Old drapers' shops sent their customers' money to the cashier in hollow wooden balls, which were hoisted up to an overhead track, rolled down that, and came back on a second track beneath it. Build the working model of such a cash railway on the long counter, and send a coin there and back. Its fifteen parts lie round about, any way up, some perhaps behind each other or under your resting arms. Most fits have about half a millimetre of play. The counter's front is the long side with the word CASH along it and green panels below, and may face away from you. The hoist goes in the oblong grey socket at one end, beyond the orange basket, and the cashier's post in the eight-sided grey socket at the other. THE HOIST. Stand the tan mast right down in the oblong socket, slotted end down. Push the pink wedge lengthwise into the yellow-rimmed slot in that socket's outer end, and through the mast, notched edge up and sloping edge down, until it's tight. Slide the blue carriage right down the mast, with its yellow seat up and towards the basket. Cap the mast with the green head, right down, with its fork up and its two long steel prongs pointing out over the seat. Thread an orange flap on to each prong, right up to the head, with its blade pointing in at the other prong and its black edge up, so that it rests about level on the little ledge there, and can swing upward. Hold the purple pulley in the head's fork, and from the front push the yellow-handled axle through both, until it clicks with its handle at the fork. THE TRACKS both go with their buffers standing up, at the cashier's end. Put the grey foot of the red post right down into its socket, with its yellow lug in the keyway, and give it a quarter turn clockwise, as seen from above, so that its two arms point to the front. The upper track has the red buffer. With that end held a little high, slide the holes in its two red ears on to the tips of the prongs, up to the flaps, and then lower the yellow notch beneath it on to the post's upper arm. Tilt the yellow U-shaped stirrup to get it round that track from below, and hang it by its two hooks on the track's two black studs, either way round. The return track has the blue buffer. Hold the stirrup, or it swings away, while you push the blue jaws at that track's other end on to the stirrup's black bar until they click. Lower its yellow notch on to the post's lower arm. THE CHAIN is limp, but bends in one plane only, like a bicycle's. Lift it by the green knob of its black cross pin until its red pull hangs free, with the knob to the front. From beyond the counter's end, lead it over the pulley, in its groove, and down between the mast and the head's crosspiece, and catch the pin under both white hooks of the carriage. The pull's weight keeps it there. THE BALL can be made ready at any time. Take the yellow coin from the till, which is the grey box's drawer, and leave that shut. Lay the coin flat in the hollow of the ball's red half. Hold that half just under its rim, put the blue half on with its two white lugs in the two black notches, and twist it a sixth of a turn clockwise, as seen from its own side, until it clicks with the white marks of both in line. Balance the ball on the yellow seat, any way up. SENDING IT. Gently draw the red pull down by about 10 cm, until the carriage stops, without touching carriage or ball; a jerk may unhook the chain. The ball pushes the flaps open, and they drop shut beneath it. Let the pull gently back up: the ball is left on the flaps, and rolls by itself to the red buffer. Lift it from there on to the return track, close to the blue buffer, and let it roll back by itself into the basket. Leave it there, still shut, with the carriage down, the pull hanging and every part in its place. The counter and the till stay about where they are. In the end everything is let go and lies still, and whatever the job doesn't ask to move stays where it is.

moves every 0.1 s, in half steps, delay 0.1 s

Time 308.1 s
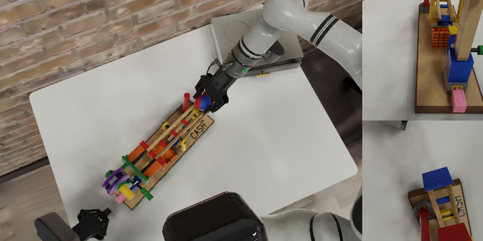C574 R514710319458586472555500417041e587632307 L453738253549570553574498433000e447670169

R521456530
R538480545
R544510547
R535522541
